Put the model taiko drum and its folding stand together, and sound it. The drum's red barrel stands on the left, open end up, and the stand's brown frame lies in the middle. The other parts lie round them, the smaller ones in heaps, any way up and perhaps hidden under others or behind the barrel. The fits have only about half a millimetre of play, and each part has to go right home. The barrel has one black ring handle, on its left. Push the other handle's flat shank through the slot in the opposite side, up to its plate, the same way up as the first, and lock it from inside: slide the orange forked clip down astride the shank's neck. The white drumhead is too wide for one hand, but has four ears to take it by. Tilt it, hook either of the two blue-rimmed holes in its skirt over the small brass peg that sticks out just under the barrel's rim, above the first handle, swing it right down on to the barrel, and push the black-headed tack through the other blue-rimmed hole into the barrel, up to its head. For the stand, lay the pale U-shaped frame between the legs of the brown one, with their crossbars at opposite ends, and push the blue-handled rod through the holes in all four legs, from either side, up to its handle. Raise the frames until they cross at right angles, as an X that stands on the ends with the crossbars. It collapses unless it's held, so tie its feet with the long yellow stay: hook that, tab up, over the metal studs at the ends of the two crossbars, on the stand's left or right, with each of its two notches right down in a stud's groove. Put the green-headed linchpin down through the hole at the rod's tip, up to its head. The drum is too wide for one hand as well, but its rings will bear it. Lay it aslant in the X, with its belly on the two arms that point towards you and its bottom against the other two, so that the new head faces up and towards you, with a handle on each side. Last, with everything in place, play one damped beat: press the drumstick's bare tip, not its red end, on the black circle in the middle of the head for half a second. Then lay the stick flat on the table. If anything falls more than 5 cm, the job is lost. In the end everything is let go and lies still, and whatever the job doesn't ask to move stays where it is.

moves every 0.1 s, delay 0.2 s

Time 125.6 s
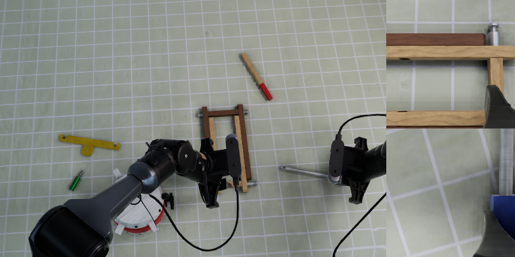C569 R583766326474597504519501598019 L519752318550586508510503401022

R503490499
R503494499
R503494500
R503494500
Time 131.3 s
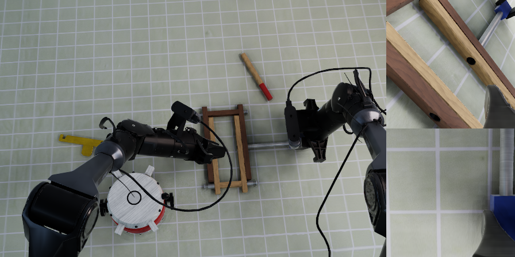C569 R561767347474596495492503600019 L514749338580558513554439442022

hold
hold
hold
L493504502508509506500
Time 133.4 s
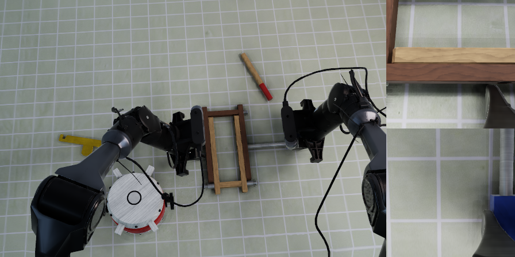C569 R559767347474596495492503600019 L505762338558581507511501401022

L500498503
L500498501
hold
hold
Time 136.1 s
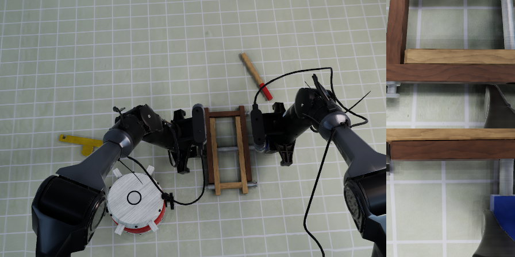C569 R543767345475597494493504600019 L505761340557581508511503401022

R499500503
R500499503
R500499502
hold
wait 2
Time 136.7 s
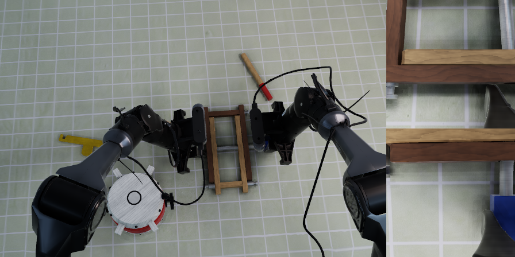C569 R543767346475597495492503600019 L505761340557581508511503401022

R495500500
R491500499
R489500499
R489500499
R490500499
R491500499
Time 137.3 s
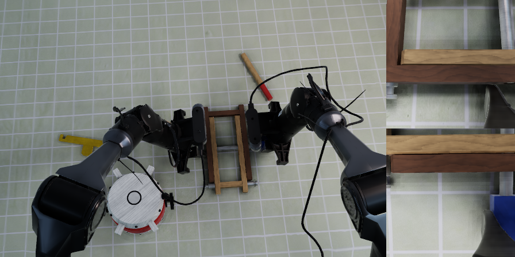C569 R541767346475597495492503600019 L505761340557581508511503401022

R491500499
R491500499
R493500499
R496500499
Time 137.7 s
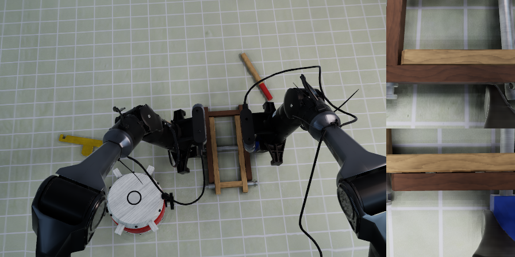C569 R538767346475597495492503600019 L505761340557581508511503401022

R498500499
R498500499
R498500499
R498500499
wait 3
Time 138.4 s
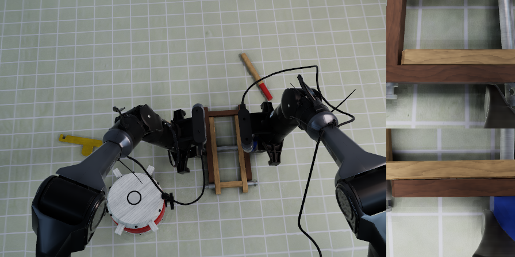C569 R537767346475597495492503600019 L505761340557581508511503401022

L490498507
L480495514
R499491503503500500490 L479490524
R501481508505500500490 L480486532
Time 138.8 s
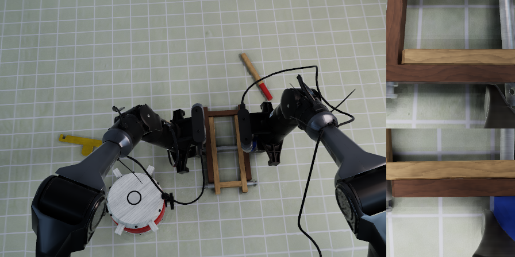C569 R536767345475597495493504600019 L504761341558581508511502401022

R503473510507499500490 L478482533502497505505
R503466512508499500490 L475478528503492509505
R504463512508500501490 L463473512506482517508
R504464512508500501490 L454465500509473522506
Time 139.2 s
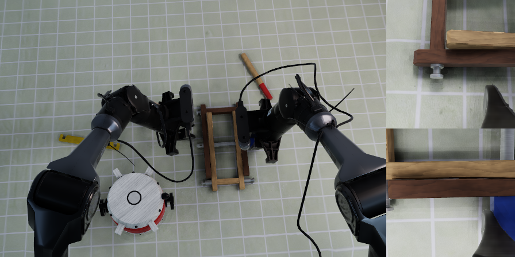C569 R535764348475597500493499600019 L498757350556582511513504401025

R504465512508500500490 L446457496516466521509
R505464512508500500490 L444455495521463518506
R505473508505500500490 L441456494525464511505
R505482504 L441457494528465505500
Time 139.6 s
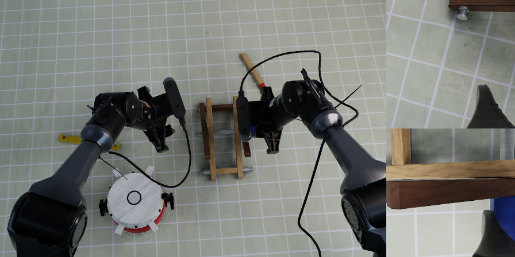C569 R535754352474596508492490599019 L485746349531590531539518410036

R505490501 L439462491529468497500
R506492501 L439466488528471492500
R506493501 L438475484524474487500
R506493501 L436482481521476484500
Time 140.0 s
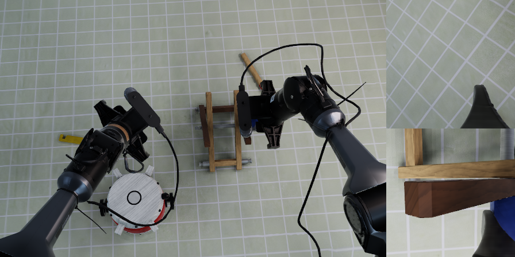C569 R534750353474596510492487599019 L467734345507578562567542439040

R504495502 L441500479514477479500
R502497501 L447515479509478475500
L467537486500482473500
L484552492493486472500
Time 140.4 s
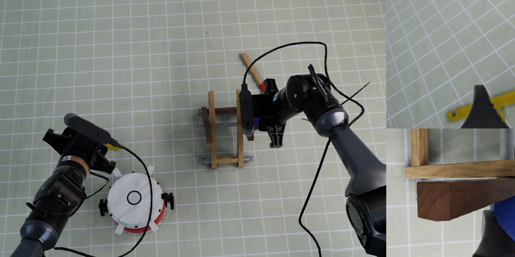C569 R536748353474596511492487599019 L446732338498564577588538472040

L498558502491492476500
L505560508492496481500
L505539508496499489500
L503518505499499495500
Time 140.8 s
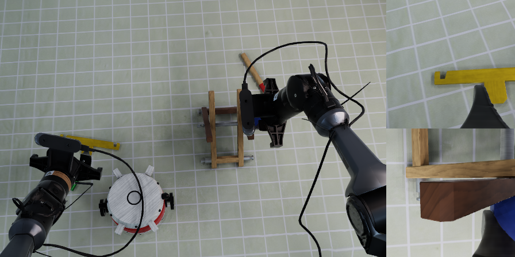C569 R536748353474596511492487599019 L439748336504569573599509486040

L501503502
hold
hold
hold
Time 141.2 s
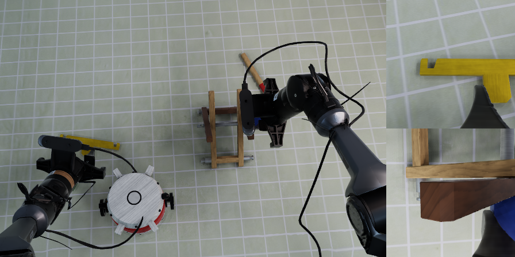C569 R536748353474596511492487599019 L439755338507571571599502488040

L501505503
L502510505
L501512506
L501510507
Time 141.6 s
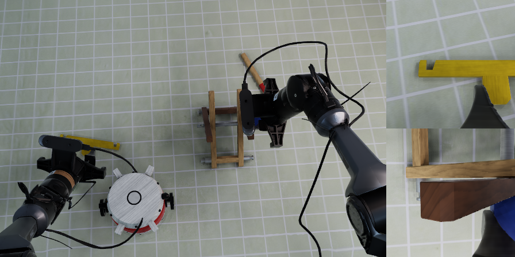C569 R536748353474596511492487599019 L440756338507570571599502488040

L501507507
L502505508
L503505508
L503505508
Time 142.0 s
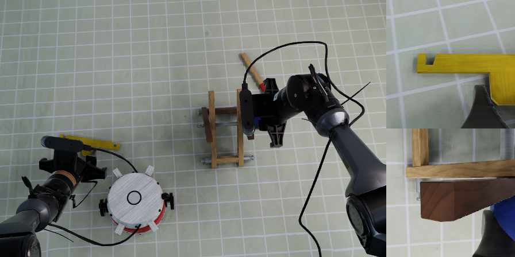C569 R536748353474596511492487599019 L439760339507571570599502488040

L503503507
L502500505
L502499503
L502499502
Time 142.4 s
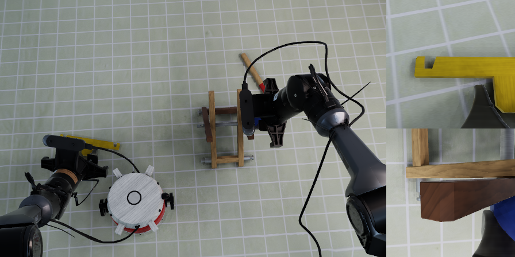C569 R536748353474596511492487599019 L439762341507571571599502488040

L502499502
L502499502
L502500502
L501500501
L501500501
hold
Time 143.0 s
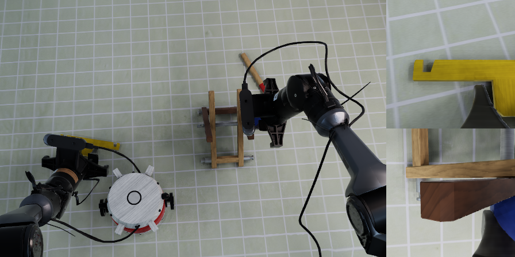C569 R536748353474596511492487599019 L440762341507570571599502488040

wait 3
L500500500501500500460
L500500500501500500460
L500500499500500500475
L500500499500500500477
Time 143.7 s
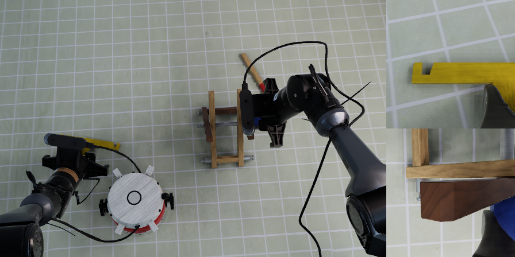C569 R536748353474596511492487599019 L440762341507570571599502488024

L500500498500500500477
L500500498500500500477
L500483498
L500465498499500500490
L500469499
L498480502
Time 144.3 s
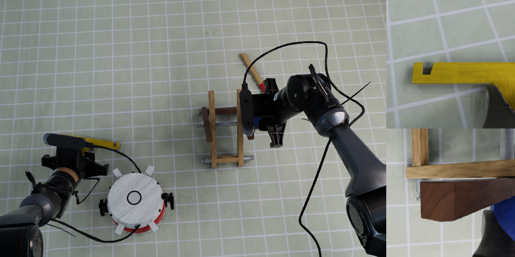C569 R536748353474596511492487599019 L440759341507570571599502488024

L498492502
L498495502
L498495503
L498494503
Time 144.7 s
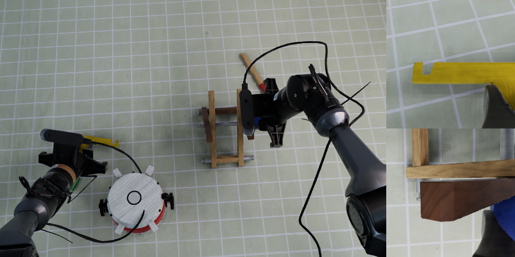C569 R536748353474596511492487599019 L440754340508571570599502487024

L499495503
L499497502
hold
hold
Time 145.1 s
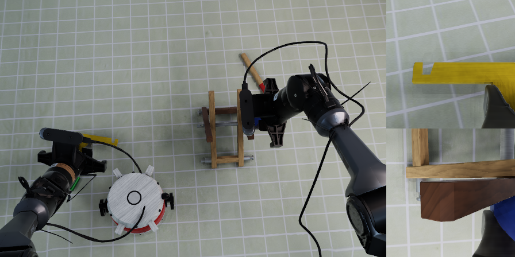C569 R536748353474596511492487599019 L440753341507570571599502488024

hold
L493482495501486493490
L486464489501472485490
L501455489500464475490
L519458490498464469490
L542465498495469467490
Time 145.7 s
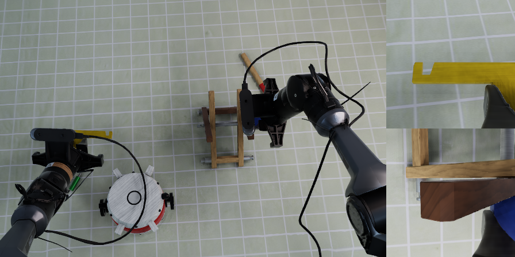C569 R536748353474596511492487599019 L438745340501568573600494504024

L555469505493473466490
L561474508488475465490
L562477508484476463490
L560491505477477463490
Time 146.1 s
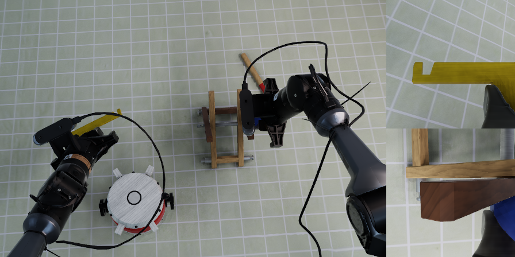C569 R536748353474596511492487599019 L450731342501570571585461536024

L557501503472479463490
L553514502468481465490
L550521501466483466490
L546529500464485468490
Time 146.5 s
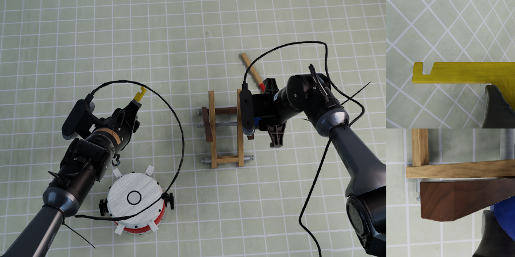C569 R536748353474596511492487599019 L468725346516580558551443565024

L542534500463486469490
L538538501463487470490
L537539501462488470490
L538536500463489469490
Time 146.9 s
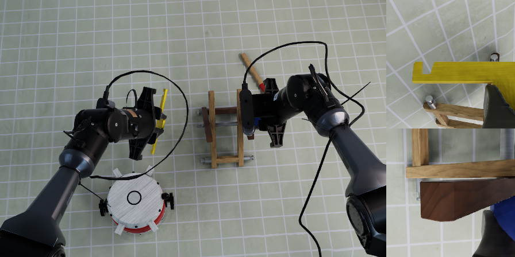C569 R536748353474596511492487599019 L481735349540587530518460590024

L538533500463489468490
L532522500475492478490
L525512499486496488490
L520504500495499495490
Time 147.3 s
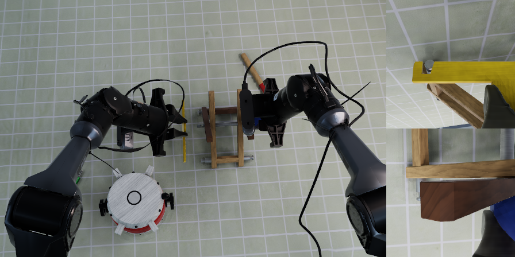C569 R536748353474596511492487599019 L492748350565576506497495600024

L521501498498500497490
L516502498
L509504498
L505503499
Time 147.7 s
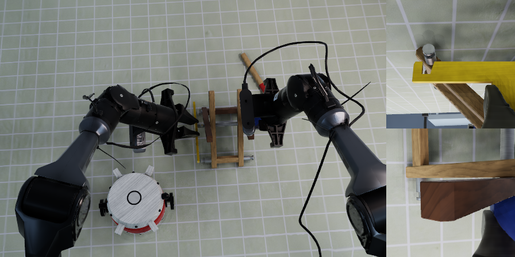C569 R536748353474596511492487599019 L498750351570572503495501600024

L503503499
L502503500
L502503500
L502503499
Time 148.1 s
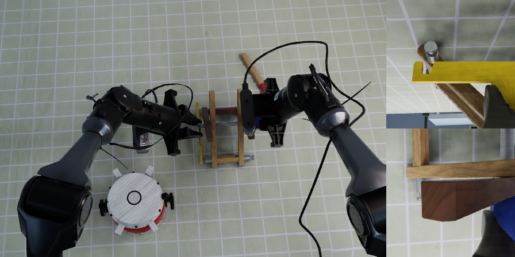C569 R536748353474596511492487599019 L499750351570572502495501600024

L501502499
hold
hold
hold
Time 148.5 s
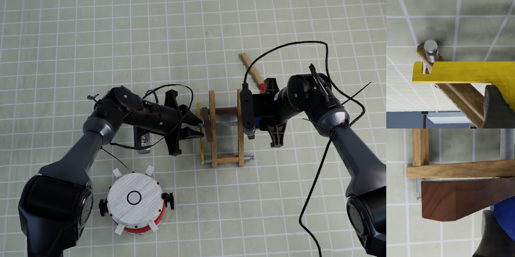C569 R536748353474596511492487599019 L500751351570571502495503600024

L501503500
L503505501499500501490
L504506501
L503503501
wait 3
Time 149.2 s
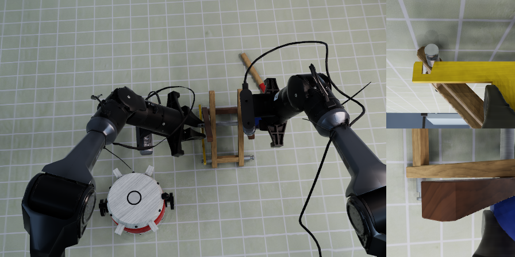C569 R536748353474596511492487599019 L501753351570571501494504600024

hold
hold
hold
hold
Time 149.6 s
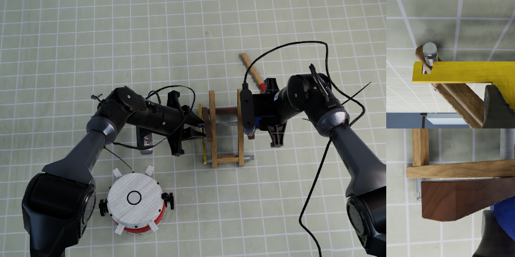C569 R536748353474596511492487599019 L501752351570571501494504600024

L499501501
L499502501
L499504501
L499507500
L499509500
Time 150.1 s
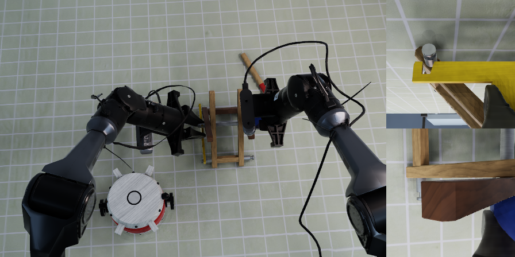C569 R536748353474596511492487599019 L501753351570571501494504600024

L499509500
R500501500 L500508499
R500502500 L500508499
R500502500 L499508499
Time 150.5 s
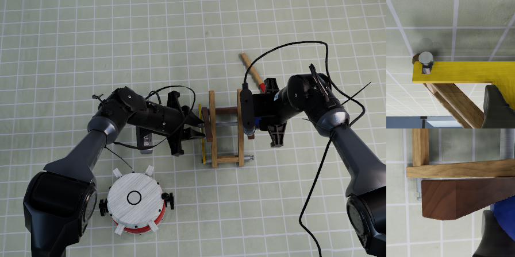C569 R536748353474596511492487599019 L501754352570572502495503600024

R500502500 L499508499
R500503499 L499507499
R500504499 L499505499
R499504500 L499504499
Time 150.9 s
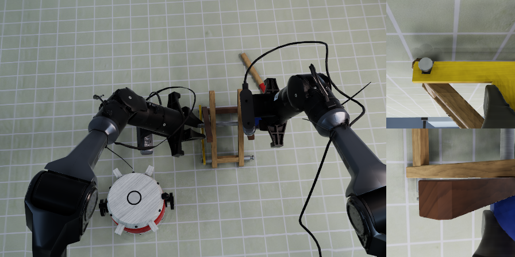C569 R536748353474596511492487599019 L501756352570572501495503600024

R499504500 L499503499
R499504500 L499503499
R499504500 L499503499
R499504500 L499502499
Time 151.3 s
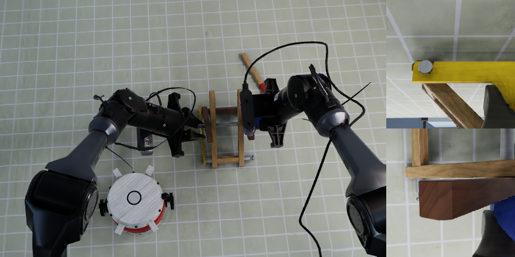C569 R536748353474596511493487599019 L501756351570572501495503600024

R499504500
R500504500
R500503500
R500503499
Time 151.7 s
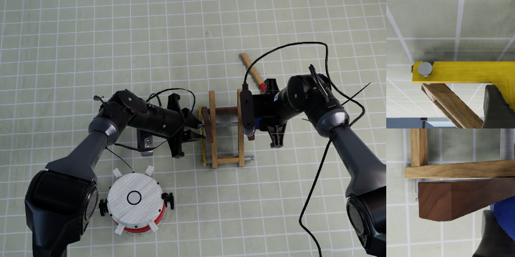C569 R536749353474596511493487599019 L501757351570571502494503600024

R500503499
R500502499
R500502499
R500502499
R500502499
R500502499
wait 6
R499501500
hold
hold
hold
hold
R500501500500500500514 L500500500499500500514
R500500500500500500512 L500500500499500500509
R500500500500500500509 L500500500500501500507
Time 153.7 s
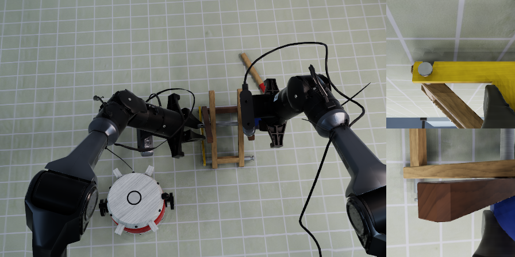C569 R536749354474596511492486599020 L501757351570571502494503600025

R501494502
R501491503
R501492503
R502482502 L496489501
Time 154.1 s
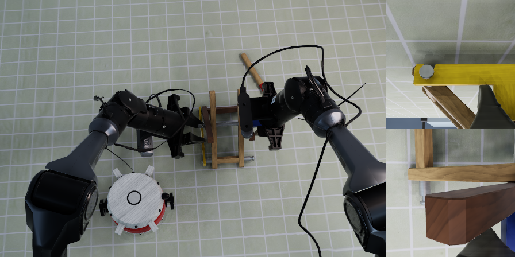C569 R535752353474596509492489599030 L501757351570572501494504600033

R505472501 L492479501
R507466500 L488471501
R509464499 L487465503502499499500
R508475500 L491473503
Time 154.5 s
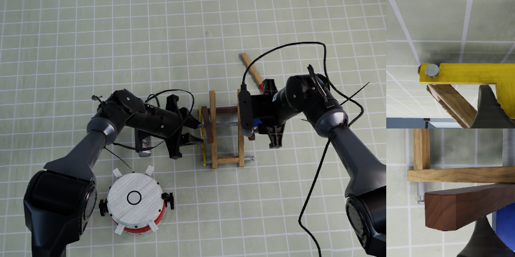C569 R535747353473596510492487599030 L499756350570572499496505600033

R507486500 L496483502
R506494501 L499491502
R505497501 L501493502
R505497502 L501493502
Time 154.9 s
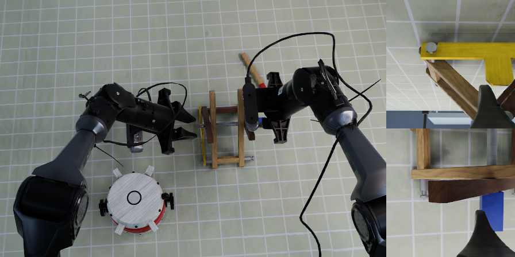C569 R536740352472596511492487599030 L496749351570571501494505600033

R505497502 L501493502
R504497502 L501494501
R503498501 L501495501
R502498501 L501498501
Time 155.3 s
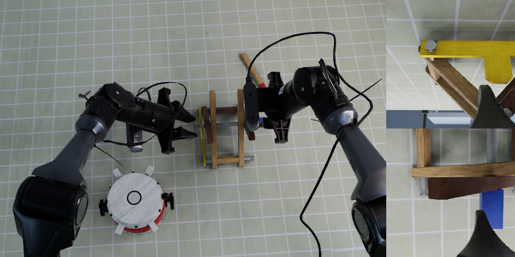C569 R537740353473596511492487599030 L496749351570571501494504600033

hold
hold
hold
hold
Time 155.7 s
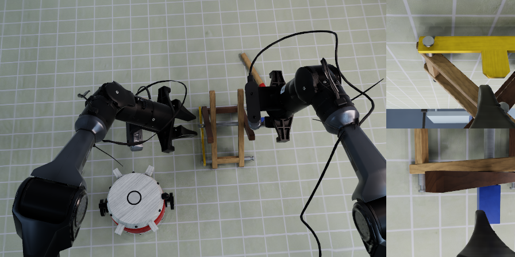C569 R537739353474596511492486599030 L496748351570571502494503600033

L494489499
L488477499
L477472495509505502500
L467473492519510504500
L459481486529517507500
L455489482534522510500
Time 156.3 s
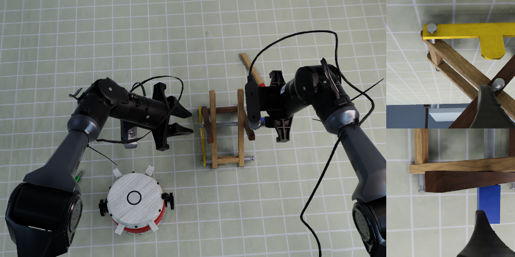C569 R537739353474596511492486599030 L493740350570571503497499600033

L453494481537524513500
L452496482539524515500
L451499482539524518500
L450501481538524520500
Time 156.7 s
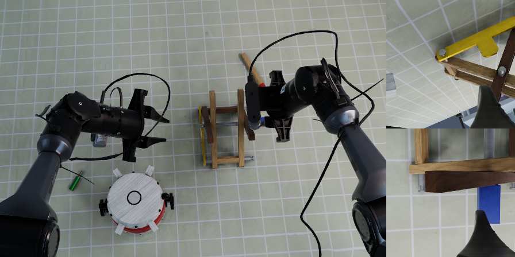C569 R537739353474596511492486599030 L480733344564575513522465591033

L450503481536524522494
L449504481535524524494
L450505481534524526500
L450506481533524528500
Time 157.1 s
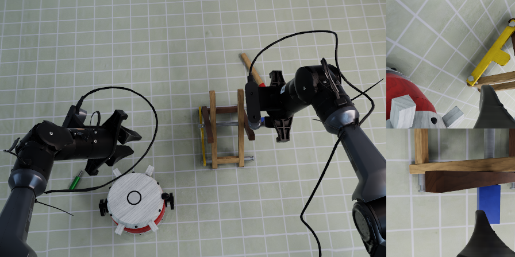C569 R537739353474596511492486599030 L465730336554579529553441561028

L451511481530524530500
L452516481527525532500
L453524481523527534500
L455529481519529535500
